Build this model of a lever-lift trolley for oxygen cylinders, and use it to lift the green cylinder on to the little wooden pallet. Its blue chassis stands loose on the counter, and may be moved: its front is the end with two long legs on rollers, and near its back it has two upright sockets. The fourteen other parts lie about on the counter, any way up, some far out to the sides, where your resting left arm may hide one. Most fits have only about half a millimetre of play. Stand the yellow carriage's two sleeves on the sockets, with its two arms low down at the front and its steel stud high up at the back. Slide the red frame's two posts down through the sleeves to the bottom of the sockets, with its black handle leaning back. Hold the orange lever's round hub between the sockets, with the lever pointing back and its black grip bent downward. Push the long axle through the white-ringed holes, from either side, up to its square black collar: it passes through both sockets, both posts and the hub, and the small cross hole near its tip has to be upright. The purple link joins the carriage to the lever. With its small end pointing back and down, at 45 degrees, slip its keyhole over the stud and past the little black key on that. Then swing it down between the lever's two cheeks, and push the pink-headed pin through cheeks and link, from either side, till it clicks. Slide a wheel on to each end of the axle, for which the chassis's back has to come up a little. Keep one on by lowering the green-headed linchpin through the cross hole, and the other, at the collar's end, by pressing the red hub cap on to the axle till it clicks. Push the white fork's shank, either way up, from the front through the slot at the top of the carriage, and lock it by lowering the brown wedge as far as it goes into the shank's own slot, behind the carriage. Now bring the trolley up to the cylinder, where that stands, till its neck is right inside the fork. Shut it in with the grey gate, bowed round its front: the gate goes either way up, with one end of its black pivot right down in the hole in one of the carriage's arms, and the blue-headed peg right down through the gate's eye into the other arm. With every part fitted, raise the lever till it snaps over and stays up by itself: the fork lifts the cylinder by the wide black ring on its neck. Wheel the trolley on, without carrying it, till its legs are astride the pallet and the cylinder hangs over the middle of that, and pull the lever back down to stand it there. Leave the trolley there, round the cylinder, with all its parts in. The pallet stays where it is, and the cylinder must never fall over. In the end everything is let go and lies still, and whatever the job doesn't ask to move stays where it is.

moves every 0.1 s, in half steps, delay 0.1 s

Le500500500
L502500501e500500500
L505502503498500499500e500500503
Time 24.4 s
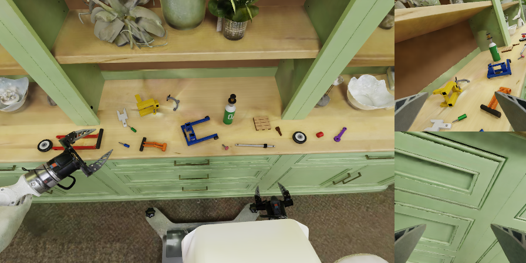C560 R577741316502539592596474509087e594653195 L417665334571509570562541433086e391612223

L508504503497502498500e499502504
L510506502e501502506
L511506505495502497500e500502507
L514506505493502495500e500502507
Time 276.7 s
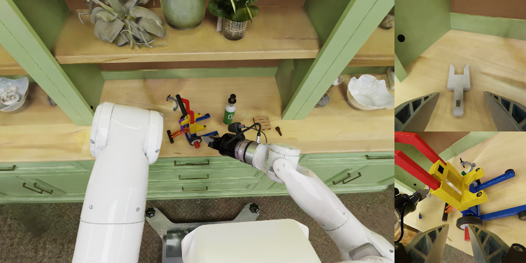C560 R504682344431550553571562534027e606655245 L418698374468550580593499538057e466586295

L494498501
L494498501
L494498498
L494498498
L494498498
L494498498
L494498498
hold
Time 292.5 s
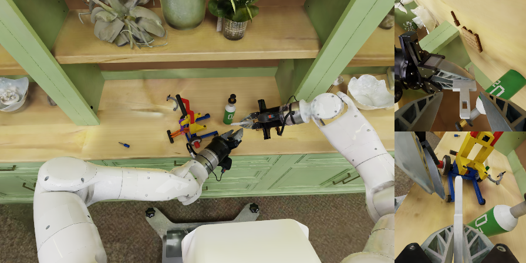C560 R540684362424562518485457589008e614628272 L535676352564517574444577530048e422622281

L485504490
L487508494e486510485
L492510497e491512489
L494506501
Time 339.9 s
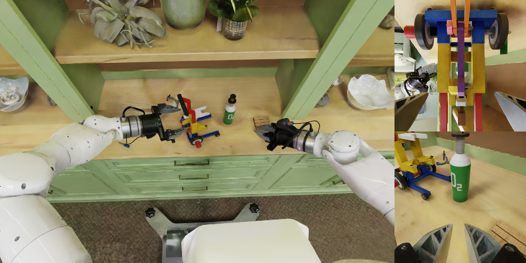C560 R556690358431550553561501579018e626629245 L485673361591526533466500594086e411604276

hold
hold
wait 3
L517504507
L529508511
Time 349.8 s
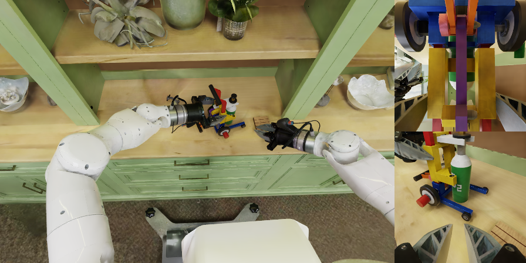C560 R556690359431550553561501579018e626629245 L523676376591526533466500594071e434611290

hold
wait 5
L500502500500498500517
L500502500500498500517
L500502497500500500514
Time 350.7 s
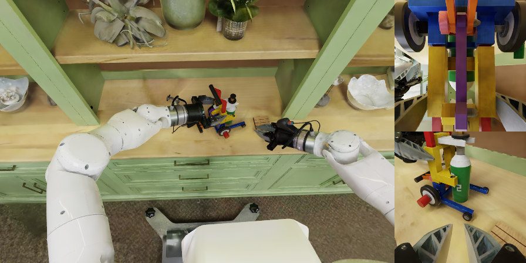C560 R556690359431550553561501579018e626629245 L523676376591525534465500594084e434611290

L497502498
L497502498
L497504498
L498502499
L485500494
L471496489
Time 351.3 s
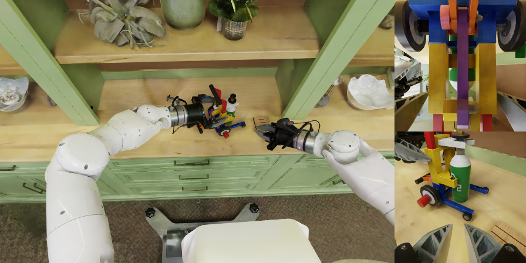C560 R556690359431550553561501579018e626629245 L523676375591525534465500594086e433611290

L474498492
L477502491
L479506488
L476506488
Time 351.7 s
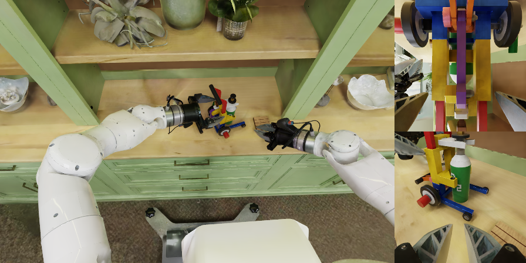C560 R556690359431550553561501579018e626629245 L518674374591524534465500593086e430609289

L479506488
L481506489
L480506491
L481506489
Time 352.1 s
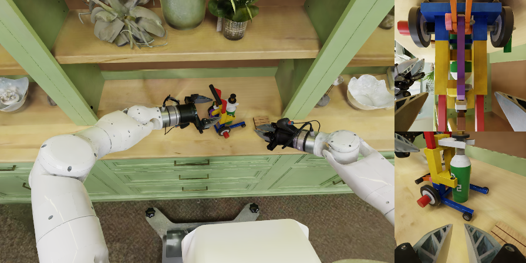C560 R556690359431550553561501579018e626629245 L516673373591524534465500594086e428608288

L484508491
L492508494
L495510494
L495510494
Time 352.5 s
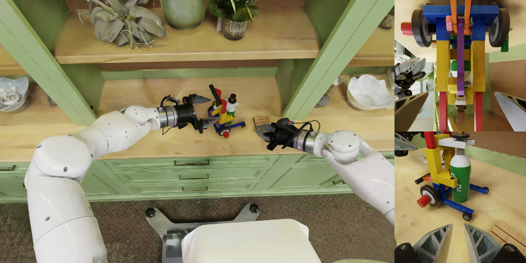C560 R556690359431550553561501579018e626629245 L514672373591524534465500594086e426607287

L495510494
L493510495
L495510497
L495510497
L493510495
L493510495
L495510497
L495510497
L495510497
L496510495
L496510495
L496508495
L496508495
L495508497
L497506498
L497506498
L473500508496490512460
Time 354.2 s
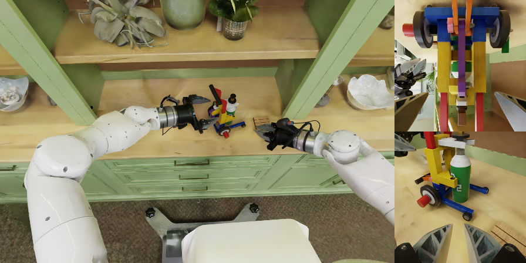C560 R556690359431550553561501579018e626629245 L514673372591525534465500594086e425605286

L450492519494478523460
L438482525497474525460
L441488522497476525471
L440500519494476525484
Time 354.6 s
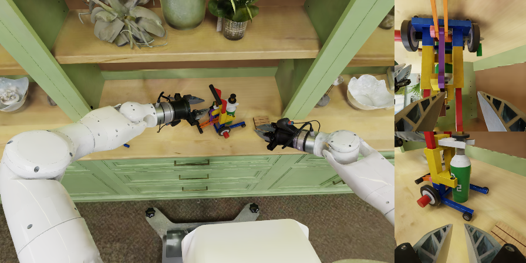C560 R556690359431550553561501579018e626629245 L505671377580538546451497587036e421596284

L441502522494476525494
L441506522494476525500
L441508522494474525500
L441510522494474525500e512456496
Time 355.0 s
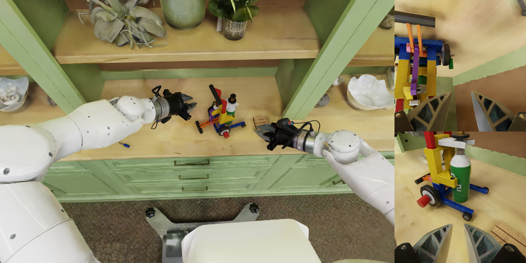C560 R556690359431550553561501579018e626629245 L493672383562553558437490577025e419586281

L442512520494476525500e520460502
L442516520496476527500
L442518520494474525500
L444524522494474525500
